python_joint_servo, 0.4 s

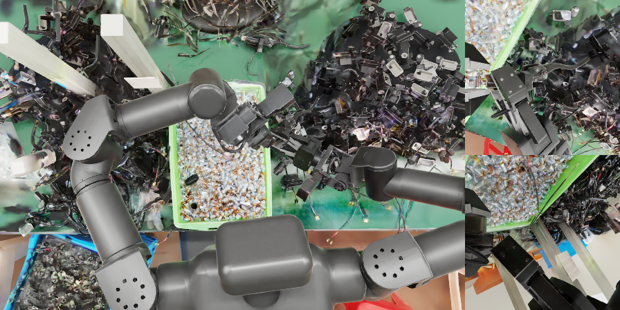R joints -69 -77 121 -132 9 0 -26, 309 -91 214, 56 80 -21, 53 -14 84, 38. L joints -81 24 -83 -103 137 67 45, 307 -65 249, -9 -38 -92, -84 -46 27, 24. Camera 190 36 1321, 7 -1 -100, -8 -100 0
right.servo_j([-1.206, -1.336, 2.105, -2.295, 0.159, 0.002, -0.458])
right.gripper.move(0.038)
left.servo_j([-1.421, 0.423, -1.445, -1.792, 2.385, 1.163, 0.794])
left.gripper.move(0.024)

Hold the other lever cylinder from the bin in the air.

right.gripper.move(0.000)
left.servo_j([-0.998, 0.770, -1.204, -2.068, 2.152, 0.810, 0.485])
left.gripper.move(0.027)
